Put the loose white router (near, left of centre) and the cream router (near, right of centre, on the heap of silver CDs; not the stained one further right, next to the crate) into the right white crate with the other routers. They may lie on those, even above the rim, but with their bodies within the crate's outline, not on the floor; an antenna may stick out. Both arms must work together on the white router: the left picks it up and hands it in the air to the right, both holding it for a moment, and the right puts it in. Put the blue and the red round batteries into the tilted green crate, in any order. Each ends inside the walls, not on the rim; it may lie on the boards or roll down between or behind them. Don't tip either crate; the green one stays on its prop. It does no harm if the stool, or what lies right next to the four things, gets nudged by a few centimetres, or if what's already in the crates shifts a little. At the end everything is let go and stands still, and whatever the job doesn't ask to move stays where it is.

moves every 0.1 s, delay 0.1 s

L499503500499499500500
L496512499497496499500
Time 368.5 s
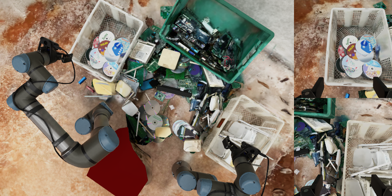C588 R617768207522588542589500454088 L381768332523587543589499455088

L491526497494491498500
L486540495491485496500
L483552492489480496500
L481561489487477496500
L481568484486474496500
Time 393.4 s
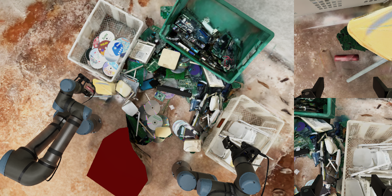C588 R617768207522588542589500454088 L383847283500600501580500440087

L502510502
L502510502501500499500
L502511501
L502511501502500499500
L502511502
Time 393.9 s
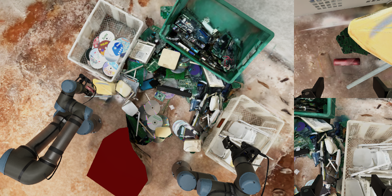C588 R617768207522588542589500454088 L383851284502600503581500441087

L501511502501499499500
L501511502
L501510501501499498500
L502510501
L502511501502500499500
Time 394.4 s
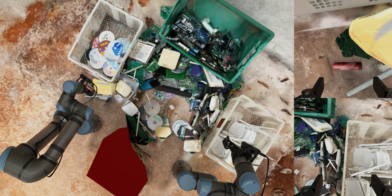C588 R617768207522588542589500454088 L384856285503600504581500442087

L502511502
L501511502502499499500
L501510502
L501511501
L502510501
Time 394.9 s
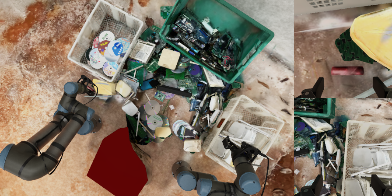C588 R617768207522588542589500454088 L385861286504600507582501442087

L501510501
L501508501
L500508500
L501507500
L501507500
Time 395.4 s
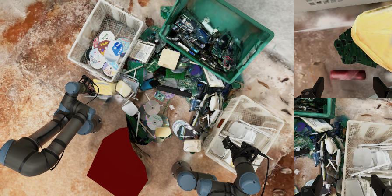C588 R617768207522588542589500454088 L385865286504600507582500442087

L501505500
L500505500
L500504500
L500505500
L500504500
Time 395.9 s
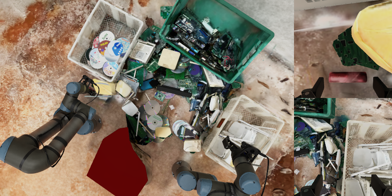C588 R617768207522588542589500454088 L385868286504600507582500442087

L500504500
L500503500
L500503500
L500502500
L500502500
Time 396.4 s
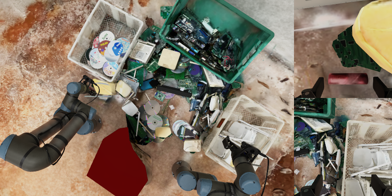C588 R617768207522588542589500454088 L385869286504600507582500442087

L500503500
L500503500
L500503500
L501503500
L500503500
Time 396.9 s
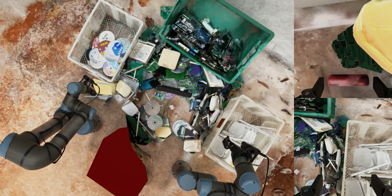C588 R617768207522588542589500454088 L385870286504600507582500442087

L500501500500500499460
L500500500500500499460
L501499499500500500460
L500500499500500500460
L500499500500500500460
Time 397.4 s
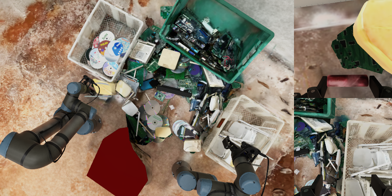C588 R617768207522588542589500454088 L385871286505600507582500442077

L500500500500500500460
hold
hold
hold
hold
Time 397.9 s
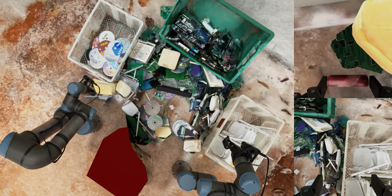C588 R617768207522588542589500454088 L385871286505600507582500442077

L500487500
L500474500
L501452502
L502442502501500499490
L507434503505502496490
L512435504507503494490
